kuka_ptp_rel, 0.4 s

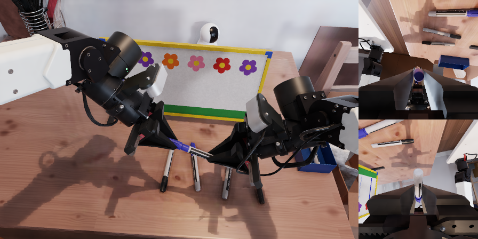R joints 17 89 58 -36 -53 -50, 267 -74 170, -2 85 -53, -98 9 18, 12. L joints -30 102 86 -57 44 54, 279 9 193, -17 -72 -68, 98 -7 -17, 15. Camera 2 -11 586, 65 1 -76, 5 -100 3

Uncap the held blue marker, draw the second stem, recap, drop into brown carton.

R: PTP_REL {A1 -0.08, A2 -0.01, A3 -0.03, A4 -0.03, A5 -0.05, A6 -0.09}
R: GRIP(0.0)
L: PTP_REL {A1 0.00, A2 -0.07, A3 -0.14, A4 0.53, A5 0.59, A6 0.08}
L: GRIP(0.0)
